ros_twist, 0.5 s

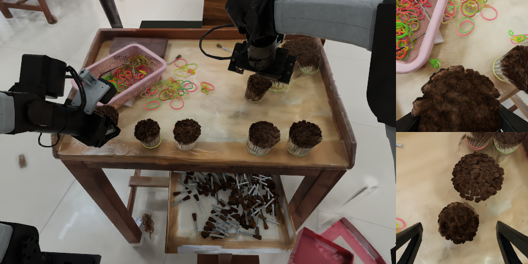R 465 -112 87, 45 -16 -88, -33 -94 1, 95. L 307 251 59, 53 -28 -80, -48 -88 -1, 56. Camera -80 -2 554, 61 6 -79, 6 -100 -3

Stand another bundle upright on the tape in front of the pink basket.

right_twist: {linear: {x: 0.000, y: 0.001, z: 0.000}, angular: {x: 0.00, y: -0.01, z: 0.00}}
right_gripper: {position: 0.096}
left_twist: {linear: {x: -0.001, y: -0.004, z: -0.016}, angular: {x: 0.00, y: -0.01, z: -0.02}}
left_gripper: {position: 0.034}
